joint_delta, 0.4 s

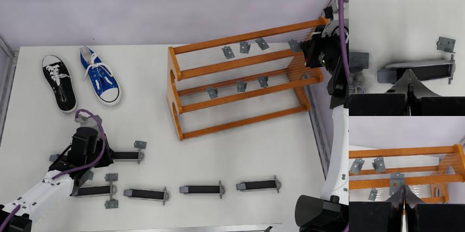R joints -15 99 115 -38 -21 -9, 486 -380 380, 93 12 -36, 13 -99 2, 2. L joints -21 87 38 1 3 -28, 321 159 33, 61 -29 -74, -1 -93 36, 0. Camera 7 2 1003, 41 -5 -91, -4 -100 4

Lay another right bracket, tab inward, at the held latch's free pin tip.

R538415356533430467498 L501504495492498503500
